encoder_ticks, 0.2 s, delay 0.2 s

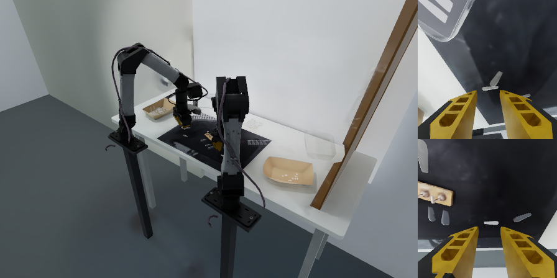R joints 44 103 63 -52 1 42, 219 -101 32, 0 -2 -100, 4 -100 2, 34. L joints -25 100 58 -50 0 -10, 257 193 23, -2 1 -100, -25 -97 -1, 35. Camera -539 -682 777, 61 54 -58, 66 -75 -1
2548,3215,2770,1459,2064,2526,34,1769,3185,2708,1485,2053,1933,35

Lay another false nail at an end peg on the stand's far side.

2542,3215,2748,1476,2052,2532,34,1768,3186,2712,1485,2053,1932,35
